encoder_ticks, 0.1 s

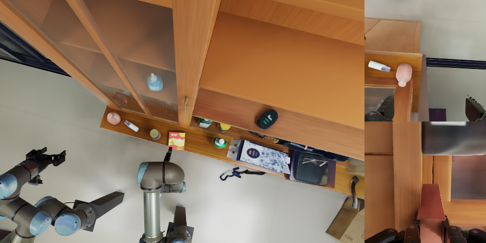R joints 103 -16 122 -286 -109 91, 525 -133 413, 100 -9 0, 0 0 100, 25. L joints 73 -126 111 -103 -81 -15, 376 374 830, 48 3 -88, -3 100 1, 88. Camera 444 -223 1919, 18 4 -98, 22 -98 0
3224,1867,3436,-1208,809,3079,25,2884,616,3310,878,1122,1873,88

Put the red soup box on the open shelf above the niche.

3227,1864,3436,-1204,803,3079,0,2884,616,3310,878,1122,1873,88
